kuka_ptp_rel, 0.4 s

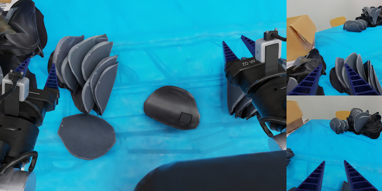R joints 8 -25 4 -135 -17 43 -81, 437 -211 202, 92 21 -32, 22 -98 -2, 47. L joints 17 27 -1 -130 24 25 98, 426 242 201, 95 -22 -22, -26 -95 -16, 55. Camera 139 35 849, 28 -3 -96, -10 -99 0

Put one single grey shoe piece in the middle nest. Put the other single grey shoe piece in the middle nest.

R: PTP_REL {A1 -2.69, A2 -9.22, A3 -1.93, A4 0.63, A5 -13.60, A6 4.49, A7 1.01}
R: GRIP(38.5)
L: PTP_REL {A1 4.30, A2 22.25, A3 -5.00, A4 5.43, A5 5.83, A6 -21.26, A7 3.12}
L: GRIP(55.2)
